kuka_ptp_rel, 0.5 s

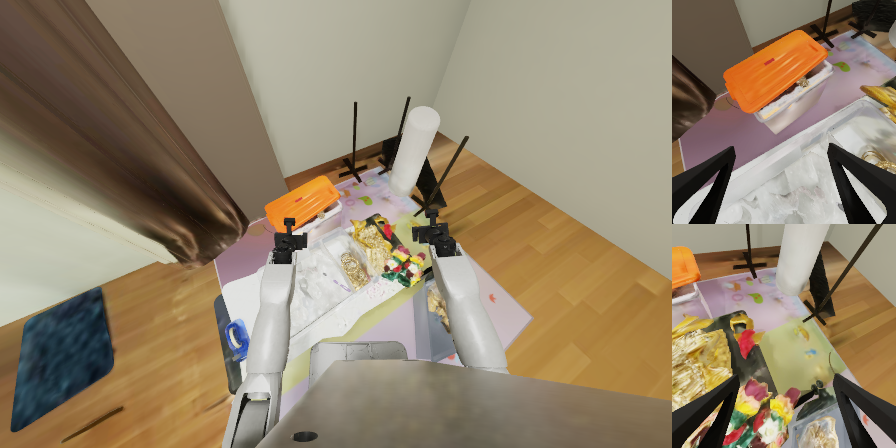R joints 5 -9 -1 98 1 -41 -1, 599 -305 317, 78 -12 -61, -1 -98 18, 89. L joints -6 8 1 -98 1 41 1, 589 282 304, 77 6 -64, -1 -99 -11, 89. Torso joints -345. Base. Camera 160 62 1035, 55 3 -83, -1 -100 -4

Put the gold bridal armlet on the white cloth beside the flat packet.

R: GRIP(89.4)
SET_base({forward 18.8, left 2.1, turn_left -1.08})
